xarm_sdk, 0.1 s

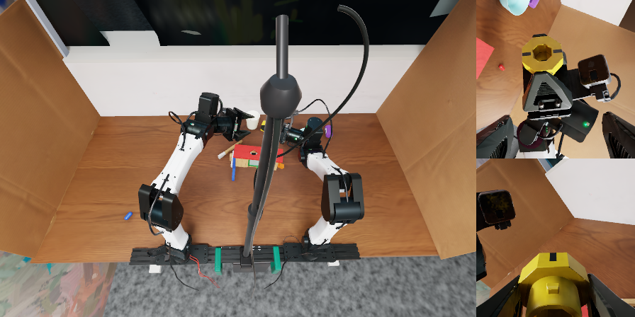R 414 -84 302, 40 92 0, 75 -33 -58, 40. L 382 -16 357, 34 -86 -38, 46 -20 86, 57. Camera -184 42 995, 55 -2 -84, -2 -100 1
right.set_servo_cartesian([414.3, -84.2, 301.6, -89.9, -54.8, -23.8])
right.set_gripper_position(374)
left.set_servo_cartesian([381.6, -16.4, 357.3, 114.0, 19.1, 29.9])
left.set_gripper_position(534)

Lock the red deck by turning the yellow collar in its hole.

right.set_servo_cartesian([399.5, -75.4, 326.7, -87.1, -58.5, -22.8])
right.set_gripper_position(245)
left.set_servo_cartesian([382.6, -16.2, 355.0, 114.2, 19.2, 30.0])
left.set_gripper_position(542)
